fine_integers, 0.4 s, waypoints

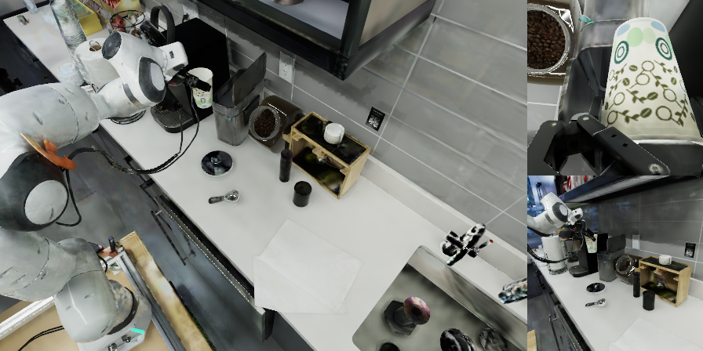R 575 358 317, 66 14 -73, -25 97 -3, 82. Camera 201 -421 956, 37 45 -81, 77 -64 0
57517,35785,31659,-3126,23752,753,8155

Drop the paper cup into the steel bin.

67808,36253,32502,1400,23112,-712,8171
